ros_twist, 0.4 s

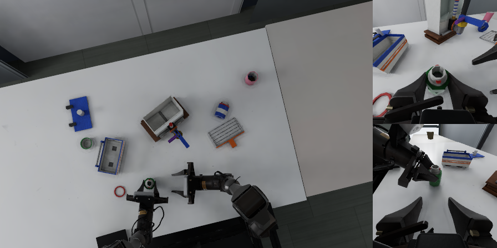R 221 -9 48, 18 86 -48, 98 -21 -1, 61. L 243 96 44, 83 -23 -52, -29 -95 -5, 45. Camera 237 -64 1499, 15 -3 -99, -22 -98 0

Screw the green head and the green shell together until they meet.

right_twist: {linear: {x: 0.001, y: 0.005, z: -0.004}, angular: {x: 0.01, y: 0.02, z: -0.01}}
right_gripper: {position: 0.062}
left_twist: {linear: {x: -0.001, y: 0.000, z: -0.003}, angular: {x: -0.01, y: 0.00, z: -0.01}}
left_gripper: {position: 0.034}
